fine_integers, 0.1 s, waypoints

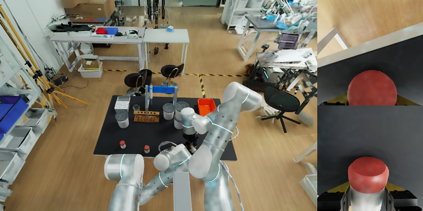R 543 -209 22, -32 -21 -92, 55 -83 0, 41. L 522 -42 22, 59 -24 -77, 38 92 0, 40. Camera -98 51 1269, 67 2 -75, 4 -100 0
54281,-20908,2230,28498,8541,-5649,4076,52159,-4243,2237,4780,24081,-1713,4038

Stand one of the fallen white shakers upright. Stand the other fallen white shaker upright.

54054,-20930,3747,28465,8586,-5776,2492,52243,-4282,3821,4755,24072,-1702,2477
